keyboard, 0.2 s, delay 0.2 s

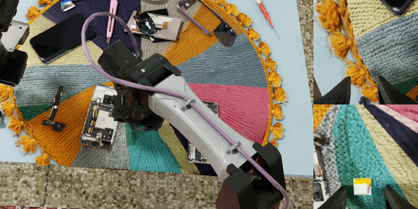R 75 841 336, 5 99 12, 98 -3 -21, 41. L -206 798 400, 3 98 18, 97 1 -22, 29. Camera 861, 13 91 40, 99 -14 0

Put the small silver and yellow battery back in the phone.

R> a1 s1 x9 L> x1
